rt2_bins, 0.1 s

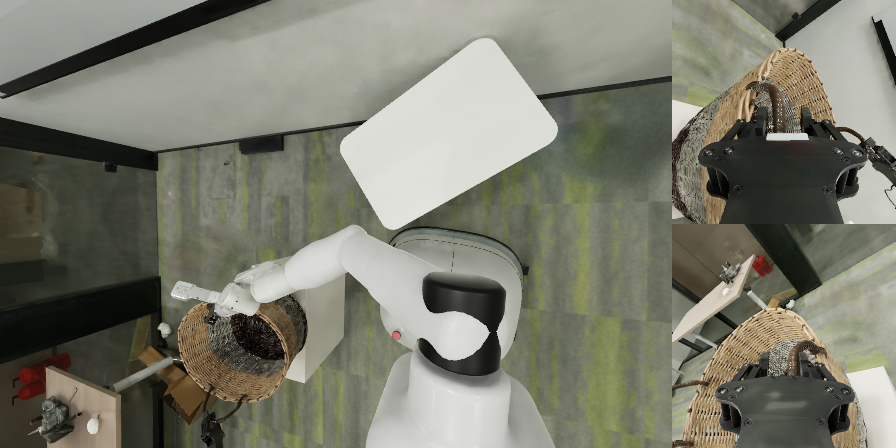R 696 -9 391, 82 40 -41, 9 -80 -60, 32. L 673 326 404, 75 -51 -42, -3 -66 75, 32. Camera 23 -349 1035, 37 4 -93, -93 -5 -37

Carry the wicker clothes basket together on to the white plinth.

0 123 126 130 128 128 129 39 124 130 131 128 129 128 41
